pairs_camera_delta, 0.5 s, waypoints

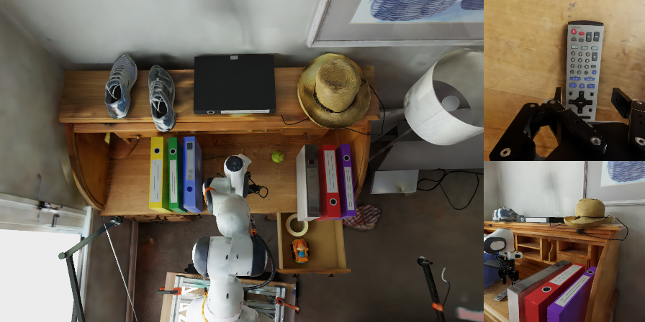R -29 100 1596, 0 26 96, -98 18 -4, 70. Camera 1794, 0 -25 -97

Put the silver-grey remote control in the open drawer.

position x=+0 y=+1 z=+38 rotation rx=+1.0 ry=-0.3 rz=-0.7 grip=+1
